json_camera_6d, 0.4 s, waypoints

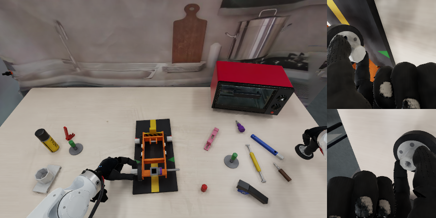R 559 154 684, -16 67 73, -67 47 -58, 17, tips 0 -140 191, 4 -168 185, -4 -127 90, 6 -125 86, 10 -127 69. L -110 235 659, 88 39 28, -7 -48 88, 17, tips -19 145 188, -17 165 179, -11 134 94, -1 132 79, 10 126 67. Camera 699, -2 -68 -73
{"right": {"position": [0.559, 0.154, 0.684], "rotation": [0.725, 0.579, -0.372, -0.670, 0.467, -0.577], "gripper": 0.017, "thumb": [0.000, -0.140, 0.191], "index": [0.004, -0.168, 0.185], "middle": [-0.004, -0.127, 0.090], "ring": [0.006, -0.125, 0.086], "little": [0.010, -0.127, 0.069]}, "left": {"position": [-0.110, 0.235, 0.659], "rotation": [-0.477, 0.788, 0.389, -0.072, -0.476, 0.877], "gripper": 0.017, "thumb": [-0.019, 0.145, 0.188], "index": [-0.017, 0.165, 0.179], "middle": [-0.011, 0.134, 0.094], "ring": [-0.001, 0.132, 0.079], "little": [0.010, 0.126, 0.067]}}

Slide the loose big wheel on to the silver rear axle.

{"right": {"position": [0.403, 0.151, 0.651], "rotation": [0.625, 0.776, -0.085, -0.508, 0.321, -0.799], "gripper": 0.000, "thumb": [0.000, -0.140, 0.191], "index": [0.004, -0.168, 0.185], "middle": [-0.004, -0.127, 0.090], "ring": [0.006, -0.125, 0.086], "little": [0.010, -0.127, 0.069]}, "left": {"position": [-0.110, 0.235, 0.659], "rotation": [-0.476, 0.788, 0.391, -0.071, -0.477, 0.876], "gripper": 0.000, "thumb": [-0.019, 0.145, 0.188], "index": [-0.017, 0.166, 0.179], "middle": [-0.011, 0.134, 0.094], "ring": [-0.001, 0.132, 0.079], "little": [0.010, 0.126, 0.067]}}
